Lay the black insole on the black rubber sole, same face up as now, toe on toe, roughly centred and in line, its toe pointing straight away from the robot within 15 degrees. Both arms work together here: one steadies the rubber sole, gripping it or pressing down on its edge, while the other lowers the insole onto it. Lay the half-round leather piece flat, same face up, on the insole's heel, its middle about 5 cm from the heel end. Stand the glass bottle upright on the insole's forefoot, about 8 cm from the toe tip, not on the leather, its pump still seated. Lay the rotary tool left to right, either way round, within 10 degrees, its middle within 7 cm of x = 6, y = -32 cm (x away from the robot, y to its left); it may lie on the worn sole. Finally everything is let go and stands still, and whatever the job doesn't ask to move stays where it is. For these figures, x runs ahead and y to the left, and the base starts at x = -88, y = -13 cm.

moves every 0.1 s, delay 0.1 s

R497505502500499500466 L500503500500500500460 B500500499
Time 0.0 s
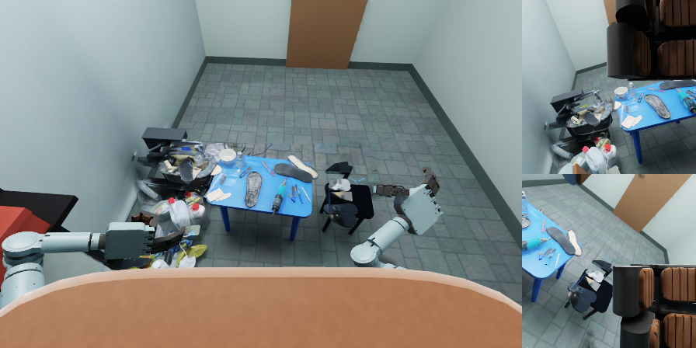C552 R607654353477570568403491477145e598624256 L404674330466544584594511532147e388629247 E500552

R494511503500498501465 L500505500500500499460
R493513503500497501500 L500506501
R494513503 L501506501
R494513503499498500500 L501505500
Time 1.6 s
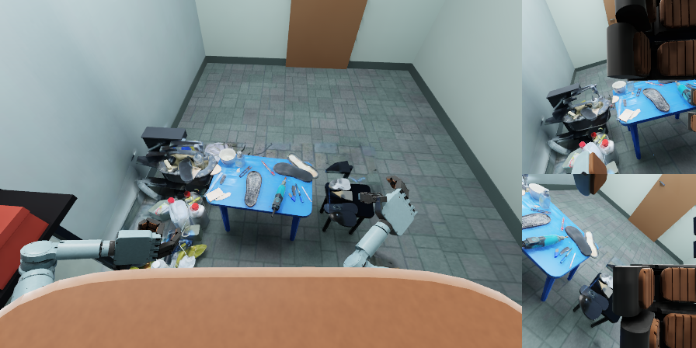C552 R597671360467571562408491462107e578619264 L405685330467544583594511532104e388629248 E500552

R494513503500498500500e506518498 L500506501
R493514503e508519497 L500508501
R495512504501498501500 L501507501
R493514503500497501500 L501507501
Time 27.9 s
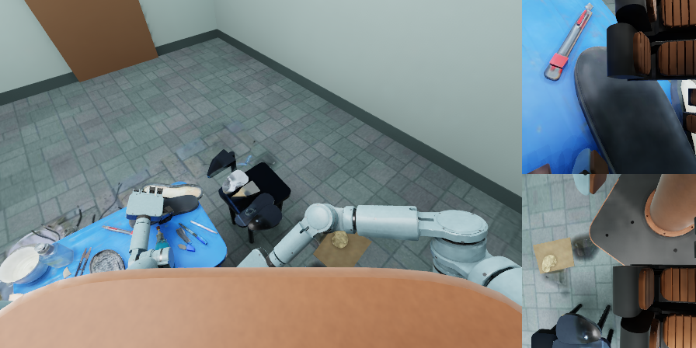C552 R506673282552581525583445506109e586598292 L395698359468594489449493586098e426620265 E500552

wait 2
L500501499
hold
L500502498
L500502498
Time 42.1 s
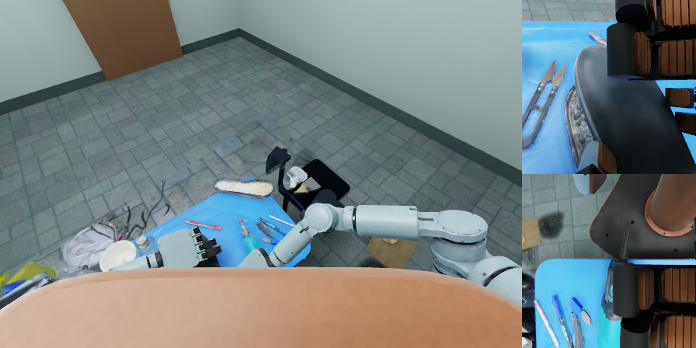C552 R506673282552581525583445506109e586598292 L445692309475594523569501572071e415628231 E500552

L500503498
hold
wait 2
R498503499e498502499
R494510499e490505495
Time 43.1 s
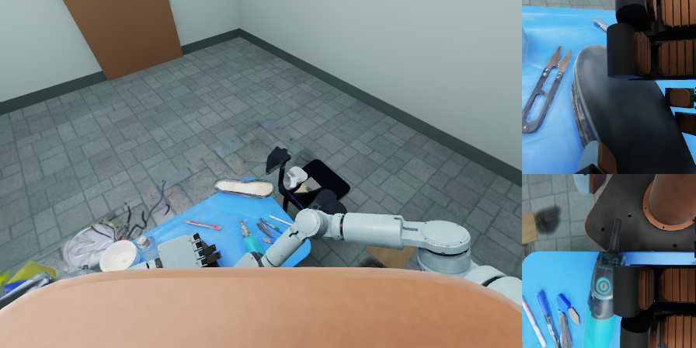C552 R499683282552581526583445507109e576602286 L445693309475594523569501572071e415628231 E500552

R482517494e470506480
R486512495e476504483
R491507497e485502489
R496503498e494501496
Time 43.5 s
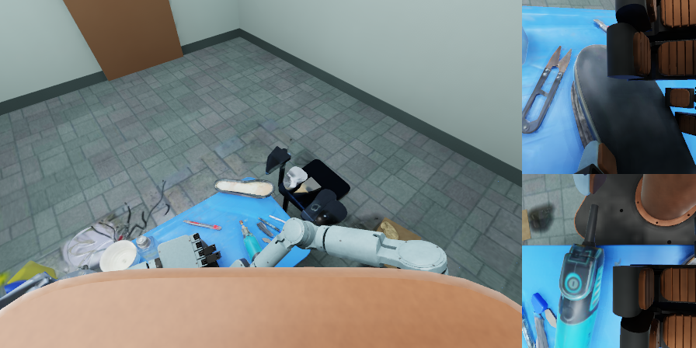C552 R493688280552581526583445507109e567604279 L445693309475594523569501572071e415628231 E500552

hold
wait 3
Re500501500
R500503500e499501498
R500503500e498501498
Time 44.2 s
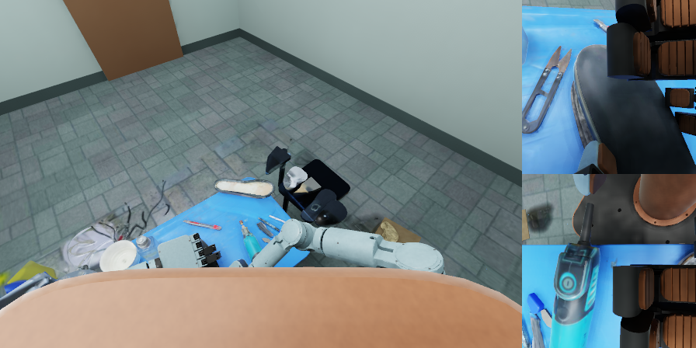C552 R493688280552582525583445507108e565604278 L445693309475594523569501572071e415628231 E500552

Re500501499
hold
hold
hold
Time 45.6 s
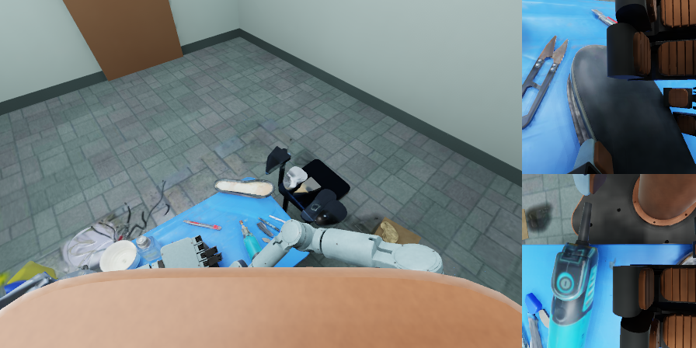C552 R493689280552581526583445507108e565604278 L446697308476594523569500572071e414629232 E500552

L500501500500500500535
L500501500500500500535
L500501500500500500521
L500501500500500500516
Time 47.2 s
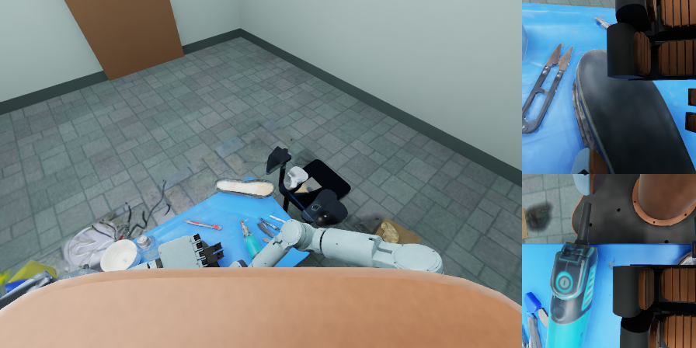C552 R493689280552582526583445507108e565604278 L445691309475594523569501572100e415628230 E500552

L499471497e503498487
L500481498e502499491
L500494498e501500497
hold
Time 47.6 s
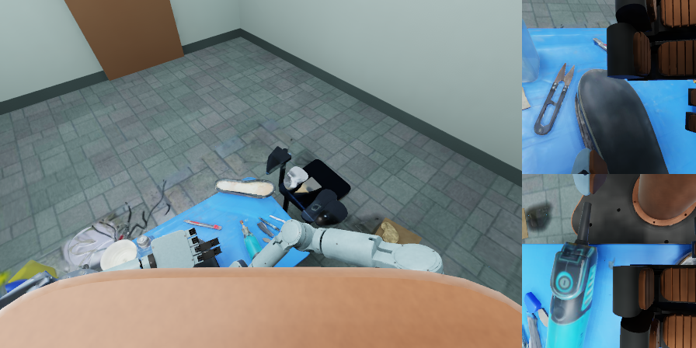C552 R493689280552582526583445507108e565604278 L445683308475594524569500572100e416628226 E500552

hold
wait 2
R503500501e504500503
R510496504e513499509
R520490509499499499500e523497517
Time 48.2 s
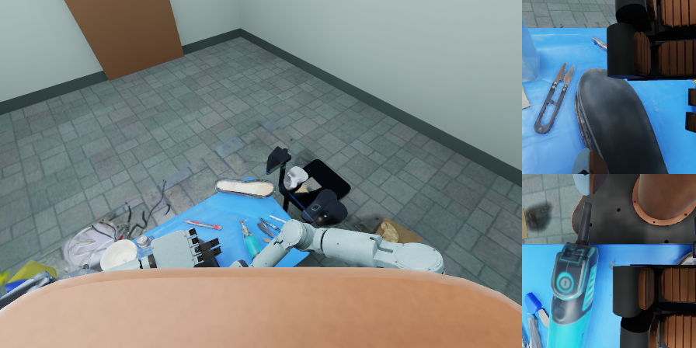C552 R495688279552582525583445507109e569604281 L445683308475594524569500572100e416628226 E500552

R527483514e531493522
R530476518499500500500e538490525
R532471518e541486524
R531468517501500501500e541484521
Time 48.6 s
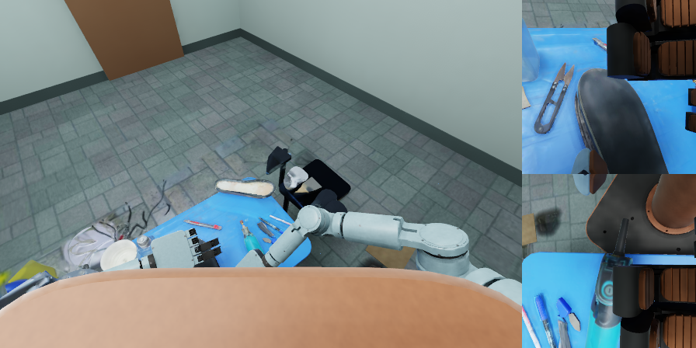C552 R508678285553582524582444509109e582600289 L445683308475594524569500572100e416628226 E500552

R528469515502500501500e537484517
R522475512502500501500e529486511
R513485508e517491506
R505495503e507497502
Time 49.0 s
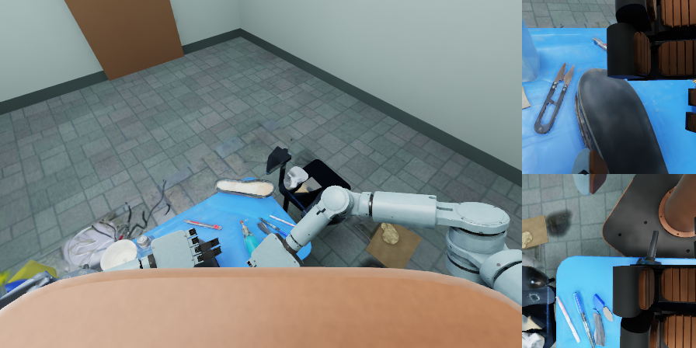C552 R517668290552582525583445508109e594595294 L445683308475594524569500572100e416628226 E500552

hold
hold
hold
hold
L497502497e498500498
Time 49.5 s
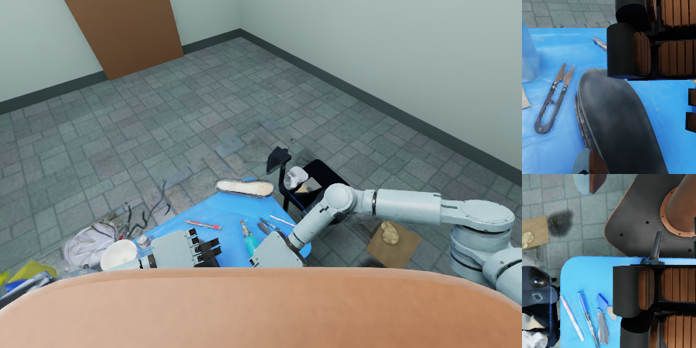C552 R517668291552582525583445508109e596594295 L445683308475594524569500572100e415628225 E500552

L489507487501499499500e494500491
L478513475503498498500e490500482
L467516465504496497500e485498475
L456515458505494498500e481496470
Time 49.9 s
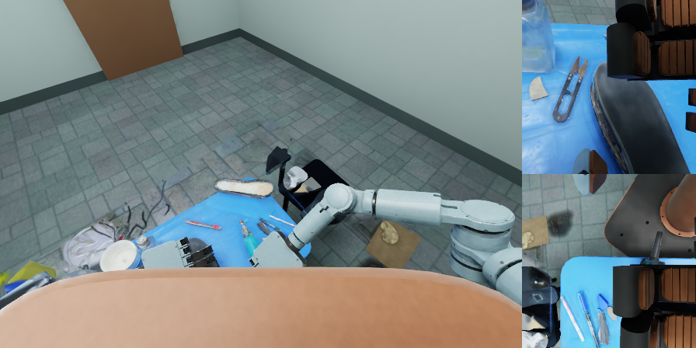C552 R517668291552582525583445508109e596594295 L436687299477593528567494574100e411627219 E500552

L446512454507492500500e479493466
L439506453509490502500e479491466
L434500454510488505500e479488467
L435494458510488507500e480487470
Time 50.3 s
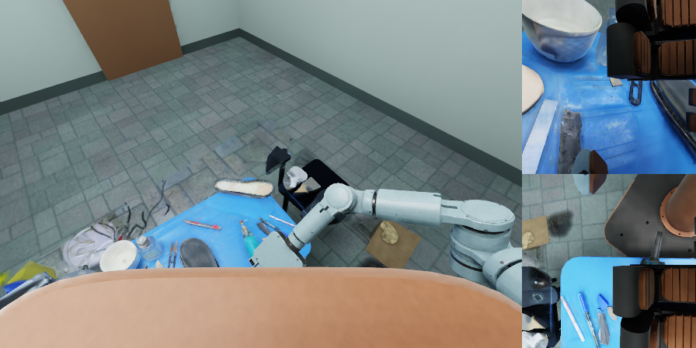C552 R517668291552582525583445508109e596594295 L409689280468587538555484582100e403623206 E500552

L443491463509490508500e483488475
L455490472507493507500e487490482
L473493483503496504500e492494490
L490498494e497498496
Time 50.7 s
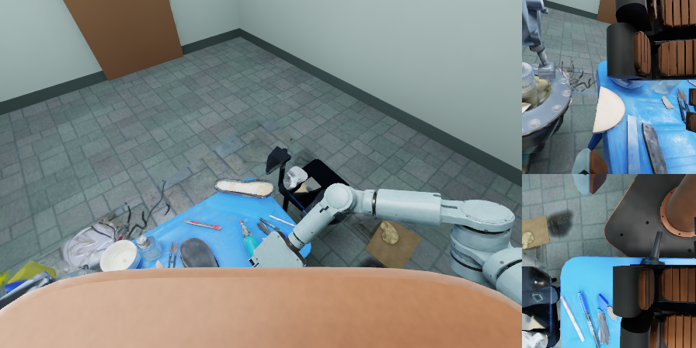C552 R517668291552582525583445508109e596594295 L389685268455579542547480586100e397619197 E500552

hold
hold
hold
hold
L500501500500500500471
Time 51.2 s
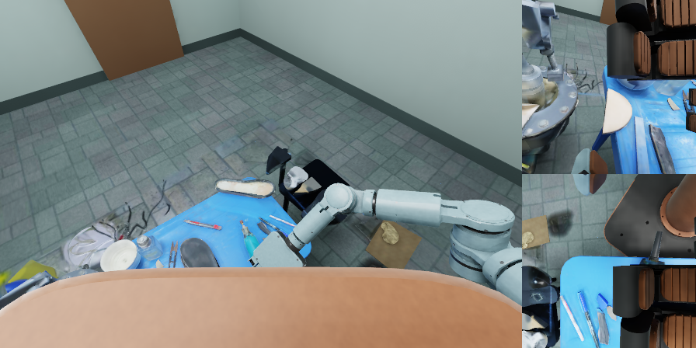C552 R517668291552582525583445508109e596594295 L389685267455579542547480586100e396619196 E500552

L500501500500500500471
hold
hold
hold
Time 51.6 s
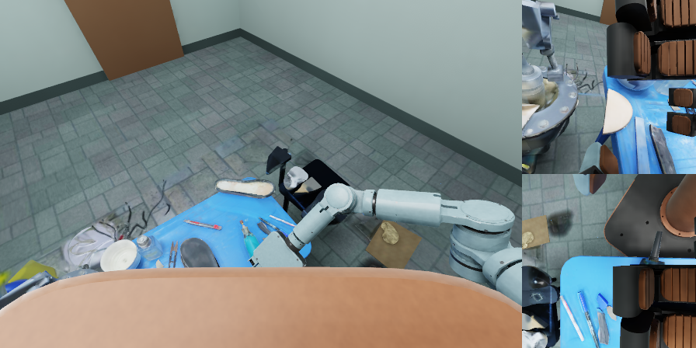C552 R517668291552582525583445508109e596594295 L389685267455579542547480586070e396619197 E500552

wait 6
L499504505501501501500e497503505
L494513517502503502500e487509517
L488520529502505504500e476514531
L484521535503507506500e472514539
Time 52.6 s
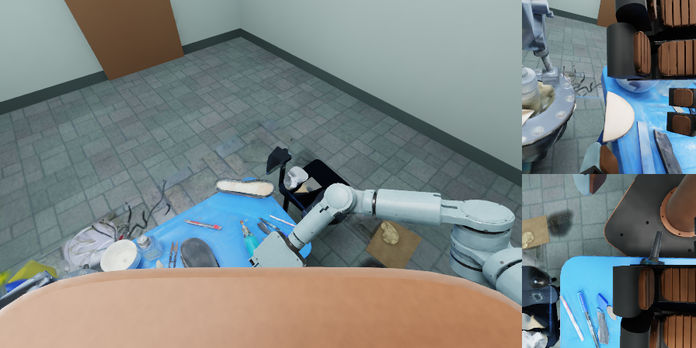C552 R517668291552582525583445508109e596594295 L386690274454576547552480583070e391622203 E500552

L483518533503506505500e473511538
L487511524501503504500e482506526
L495503510e494502510
L499500502
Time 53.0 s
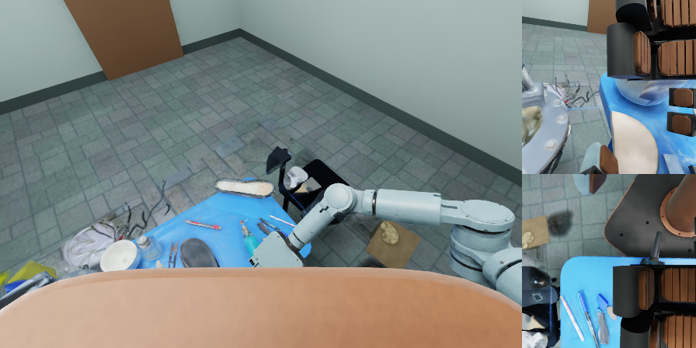C552 R517668291552582525583445508109e595594295 L381695284453571552558481579070e384625214 E500552

hold
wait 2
L500505499e496501506
L499514498501501499500e491503516
L498518497e487503524
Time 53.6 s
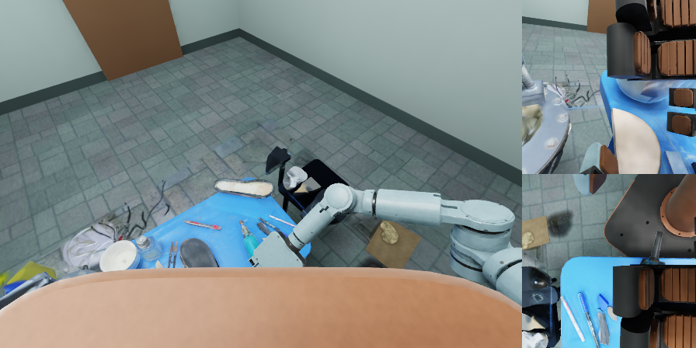C552 R517668291552582525583445508109e596594295 L381698283453571552558481579070e382626217 E500552

L498513499499501500500e491502518
L499506500e497501507
hold
hold
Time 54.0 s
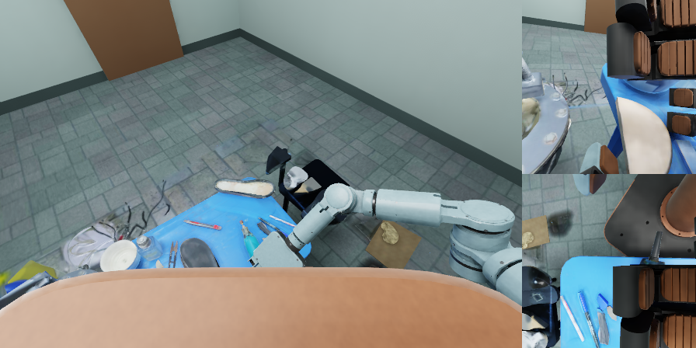C552 R517668291552582525583445508109e596594295 L381700283454571553559480578070e380626222 E500552

hold
hold
L500500499500500500476
L500500499500500500476
L500501500
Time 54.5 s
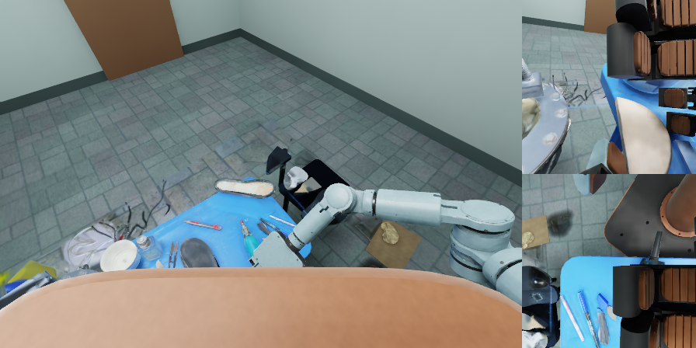C552 R517668291552582525583445508109e596594295 L381700283454571553559480578048e380626222 E500552

hold
hold
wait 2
L500495500
L500490500
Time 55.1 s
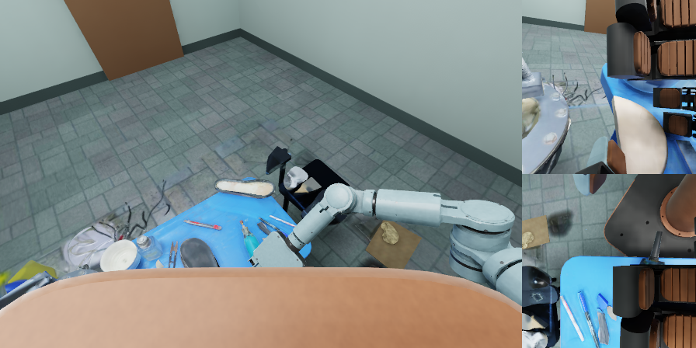C552 R517668291552582525583445508109e596594295 L381700283454572553560481578049e380626221 E500552

L502488498
L503488497
L504487497
L504488496
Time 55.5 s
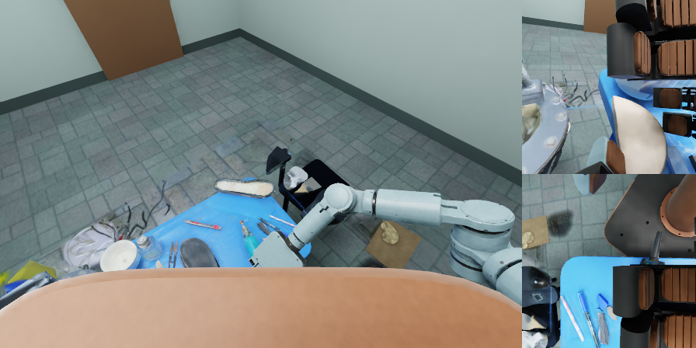C552 R517668291552582525583445508109e596594295 L382695282454571553560481578049e383625214 E500552

L504488496
L504487496
L505487496
L504488496
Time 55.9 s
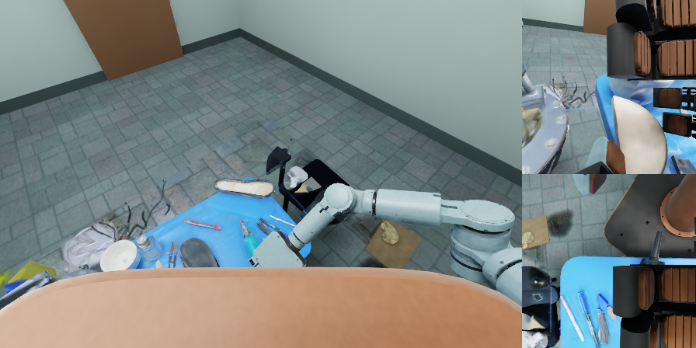C552 R517668291552582525583445508109e596594295 L384689281454571553559481578049e386624208 E500552

L502494498
hold
hold
hold
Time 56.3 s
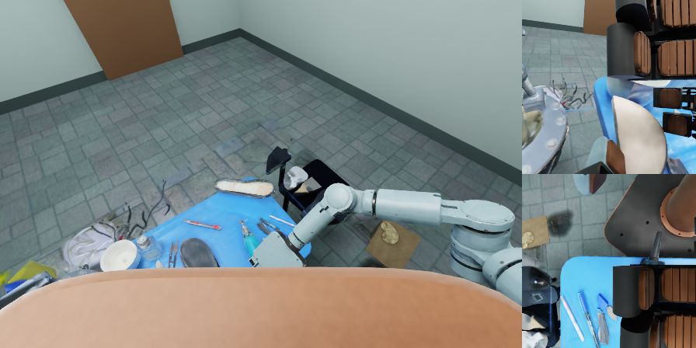C552 R517668291552582525583445508109e596594295 L384687280454571553560481578050e387623206 E500552

L502501501e501500499
L507503503e503500498
L513506506500500502500e505499496
L520509508500500503500e508498494
L528510509501500502500e509498494
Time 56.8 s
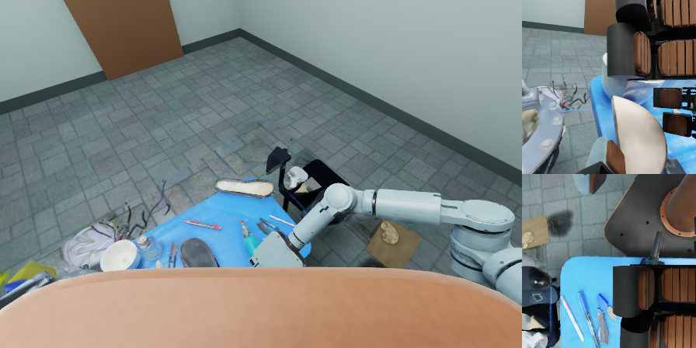C552 R517668291552582525583445508109e596594295 L389690283451570552560483578050e389622205 E500552

L535510510501500502500e510497493
L540509511501500503500e511496492
L546506511501500503500e511495491
L550503509501500502500e511494491
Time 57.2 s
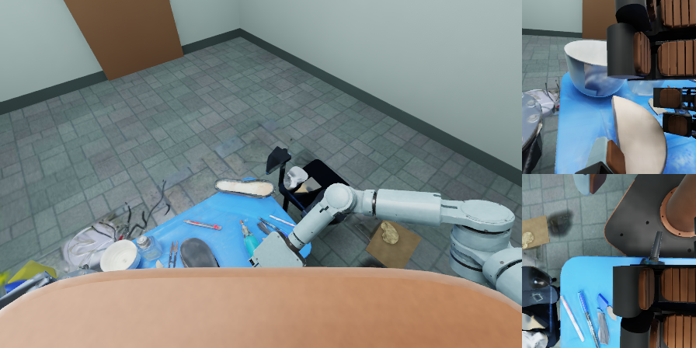C552 R517668291552582525583445508109e596594295 L406694288447566553560484578050e393621201 E500552

L553499508501499501500e511494491
L555495506e511493491
L556491503500499500500e510493491
L555487501e510492491
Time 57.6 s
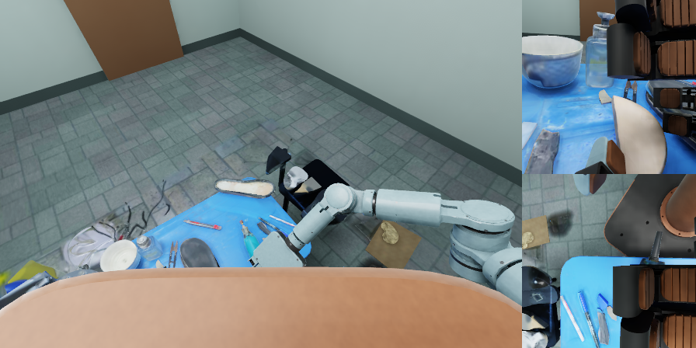C552 R517668291552582525583445508109e596594295 L429692290445564553559485579050e398618198 E500552

L553484498499499499500e509493492
L550483496498499499500e507493492
L546482494497500498500e506494493
L539481493498500498500e505494494
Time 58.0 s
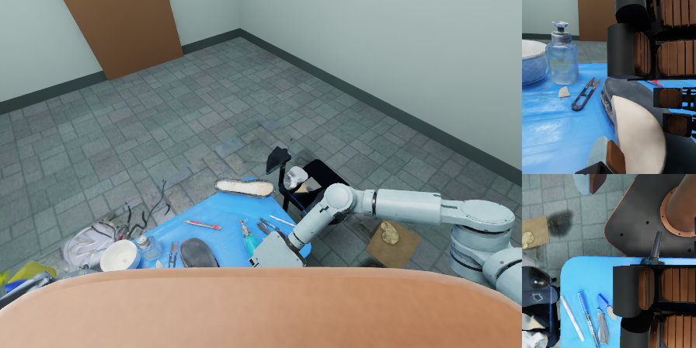C552 R517668291552582525583445508109e596594295 L451685289445566551558486580050e401615194 E500552

L532483493498500499500e504495495
L527486493497500498500e503496496
L519489495e502497497
L511494496e501498498
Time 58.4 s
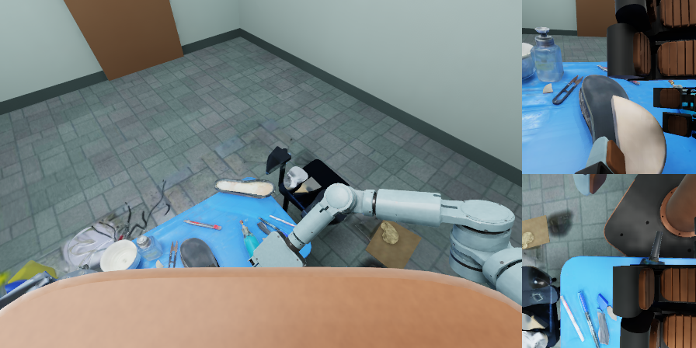C552 R517668291552582525583445508109e596594295 L462679286446568549557488581049e403613192 E500552

L504498498e500500499
hold
hold
hold
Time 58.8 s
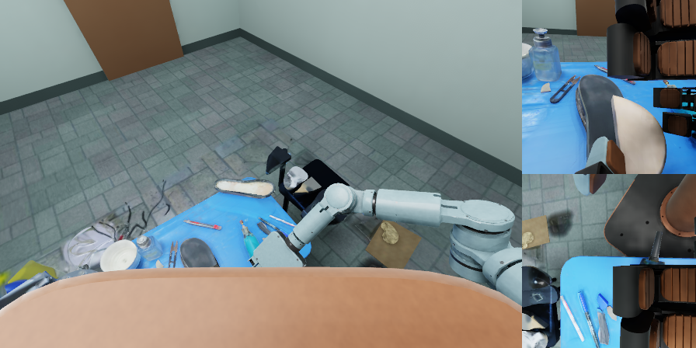C552 R517668291552582525583445508109e596594295 L463678286446568549557487581049e403613193 E500552

hold
L501510500499501500500e501504505
L502529501499502500500e506510514
L501540502e511514520
L500532501e509511517
L500513501e504505507
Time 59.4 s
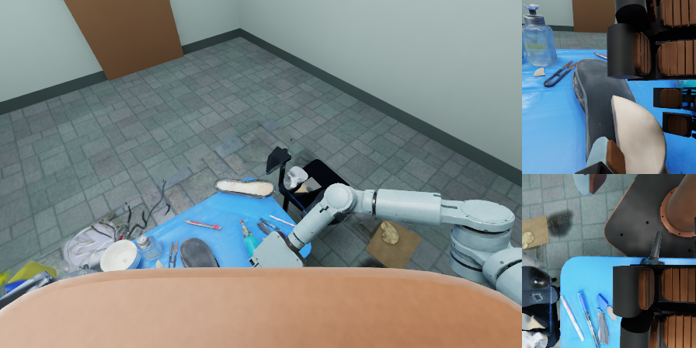C552 R517668291552582525583445508109e596594295 L464692285447569549559489580050e405616197 E500552

L500503500
hold
hold
hold
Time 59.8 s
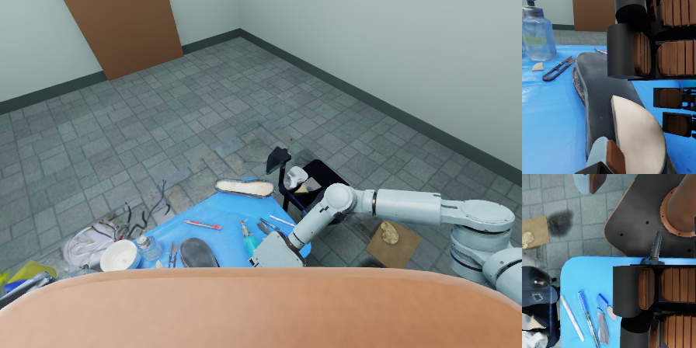C552 R517668291552582525583445508109e596594295 L464692285447569549559489580050e406617198 E500552

L500494501500500500536
L500488500500501500536
L500491500501501500514
L502493498
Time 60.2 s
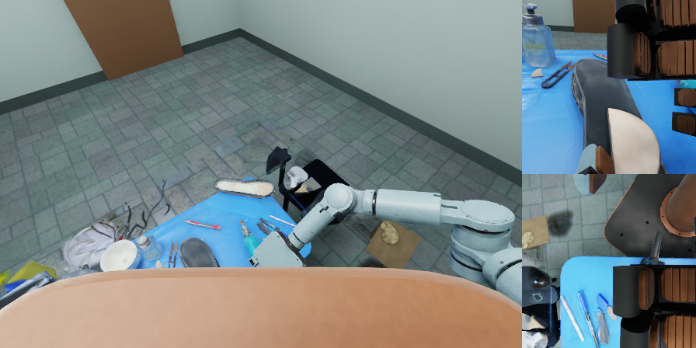C552 R517668291552582525583445508109e596594295 L464688286447569550559488580079e405616197 E500552

L504490496
L504488496
L503488496
L503487497
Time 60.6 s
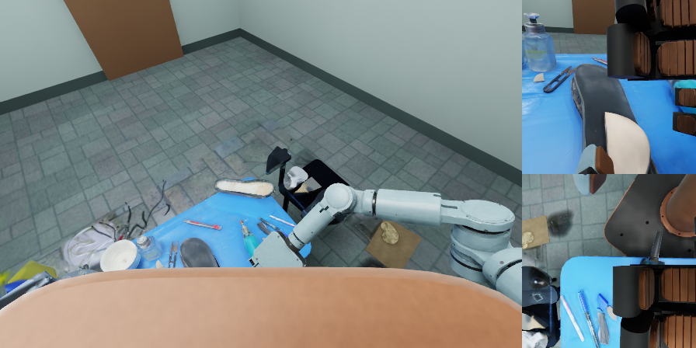C552 R517668291552582525583445508109e596594295 L465684285447569550559488580080e405614195 E500552

L504488496
L504488496
L504488496
L502494497
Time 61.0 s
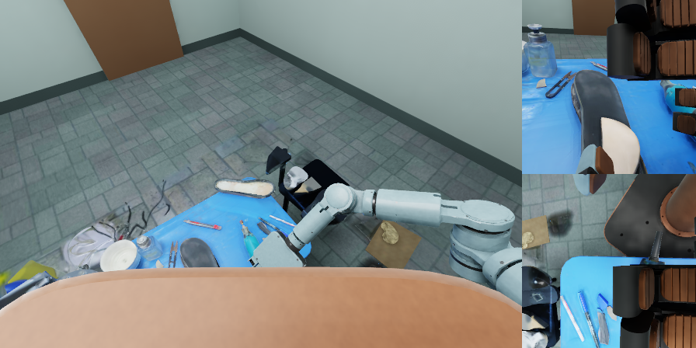C552 R517668291552582525583445508109e596594295 L467678283447568550559488580080e404612192 E500552

hold
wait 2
B502495500
B503490500
B504486500
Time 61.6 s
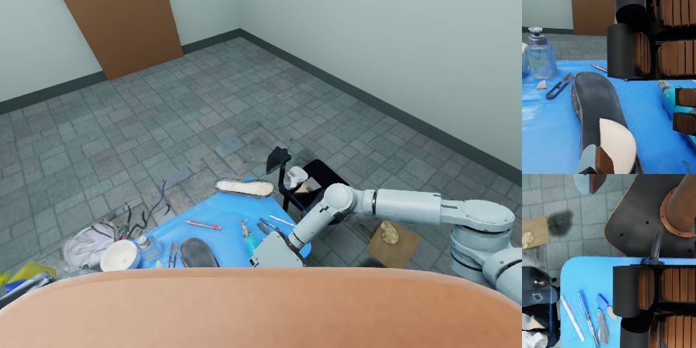C552 R517668291552582525583445508109e596594295 L467678283447569550559487580080e405612191 E500552

B504483500
B504482500
B504481500
B504481500
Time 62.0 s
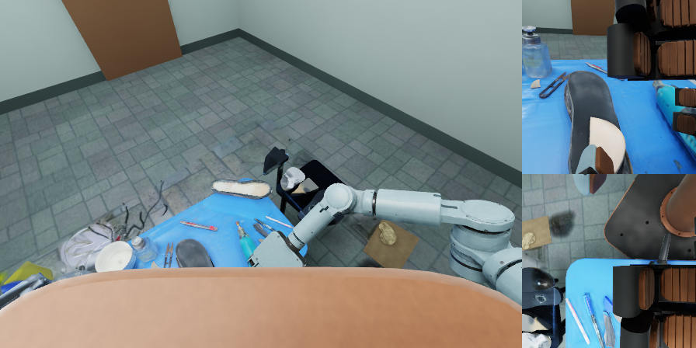C552 R517668291552582525583445508109e596594295 L467678283447569550559487580080e404612191 E500552

B504481500
B504481500
B505482500
B505482500
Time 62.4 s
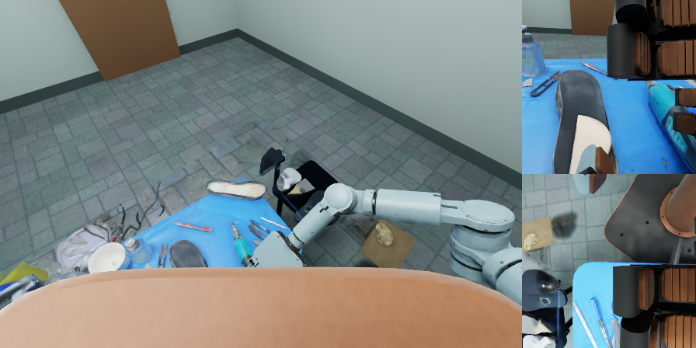C552 R517668291552582525583445508109e596594295 L467678283447569550559487580080e404612191 E500552

B505482500
B504482500
B504481500
B504481500
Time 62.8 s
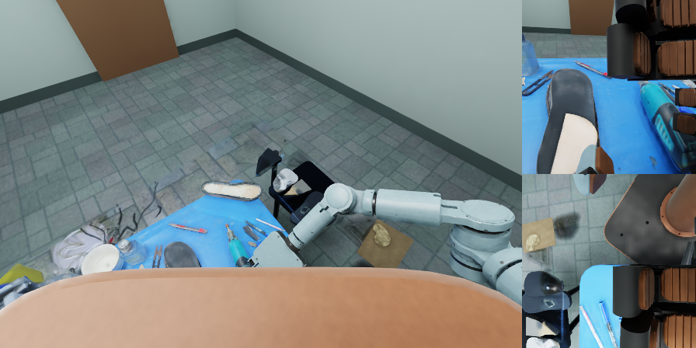C552 R517668291552582525583445508109e596594295 L467678283447569550559487580080e404612191 E500552

B504481500
B504481500
B504482500
B504482500
